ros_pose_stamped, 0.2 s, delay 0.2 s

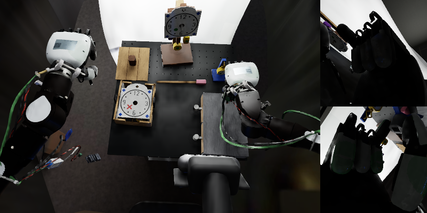R 461 -131 102, 22 43 -88, -97 13 -18, 20, tips 40 94 68, 43 51 75, 23 76 1, 39 72 -12, 53 71 -25. L 444 293 249, 36 -54 -76, 92 10 37, 15, tips 34 -93 74, 36 -56 80, 15 -76 10, 30 -76 -4, 44 -76 -15. Camera 114 81 784, 36 2 -93, 6 -100 0
right_pose: {position: {x: 0.4608, y: -0.1314, z: 0.1024}, orientation: {x: -0.655, y: 0.714, z: 0.086, w: 0.234}}
right_gripper: {position: 0.0199}
right_thumb: {thumb_x: 0.0403, thumb_y: 0.0939, thumb_z: 0.0676}
right_index: {index_x: 0.0432, index_y: 0.0513, index_z: 0.0752}
right_middle: {middle_x: 0.0231, middle_y: 0.0757, middle_z: 0.0005}
right_ring: {ring_x: 0.0388, ring_y: 0.0722, ring_z: -0.0117}
right_little: {little_x: 0.0530, little_y: 0.0710, little_z: -0.0254}
left_pose: {position: {x: 0.4445, y: 0.2933, z: 0.2488}, orientation: {x: 0.669, y: 0.656, z: -0.066, w: 0.343}}
left_gripper: {position: 0.0154}
left_thumb: {thumb_x: 0.0337, thumb_y: -0.0933, thumb_z: 0.0739}
left_index: {index_x: 0.0359, index_y: -0.0557, index_z: 0.0801}
left_middle: {middle_x: 0.0148, middle_y: -0.0764, middle_z: 0.0099}
left_ring: {ring_x: 0.0305, ring_y: -0.0762, ring_z: -0.0038}
left_little: {little_x: 0.0439, little_y: -0.0764, little_z: -0.0148}

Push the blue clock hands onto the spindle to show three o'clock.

right_pose: {position: {x: 0.4907, y: -0.0846, z: 0.1344}, orientation: {x: -0.830, y: 0.482, z: -0.076, w: 0.270}}
right_gripper: {position: 0.0000}
right_thumb: {thumb_x: 0.0403, thumb_y: 0.0947, thumb_z: 0.0677}
right_index: {index_x: 0.0433, index_y: 0.0509, index_z: 0.0754}
right_little: {little_x: 0.0533, little_y: 0.0711, little_z: -0.0249}
left_pose: {position: {x: 0.4446, y: 0.2934, z: 0.2489}, orientation: {x: 0.669, y: 0.656, z: -0.065, w: 0.343}}
left_gripper: {position: 0.0210}
left_thumb: {thumb_x: 0.0337, thumb_y: -0.0927, thumb_z: 0.0737}
left_index: {index_x: 0.0359, index_y: -0.0562, index_z: 0.0799}
